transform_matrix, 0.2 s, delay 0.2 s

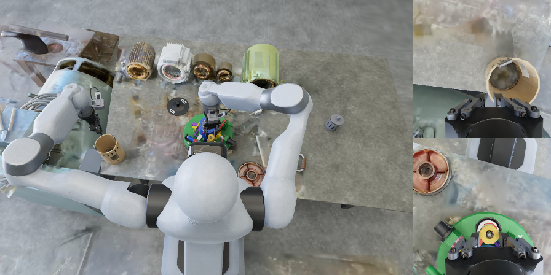R 420 -20 166, -19 -3 -98, -19 98 1, 34. L 424 530 182, 0 0 -100, -97 -24 0, 16. Camera -170 2 1291, 46 0 -89, 2 -100 1
right matrix: -0.963 -0.191 -0.188 0.420 -0.189 0.982 -0.029 -0.020 0.190 0.007 -0.982 0.166; gripper: 0.034
left matrix: 0.237 -0.971 -0.001 0.424 -0.971 -0.237 0.004 0.530 -0.004 0.000 -1.000 0.182; gripper: 0.016

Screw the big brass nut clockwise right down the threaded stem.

right matrix: -0.963 -0.190 -0.194 0.419 -0.189 0.982 -0.023 -0.020 0.194 0.015 -0.981 0.163; gripper: 0.000
left matrix: 0.237 -0.972 -0.001 0.424 -0.972 -0.237 0.003 0.530 -0.004 0.000 -1.000 0.182
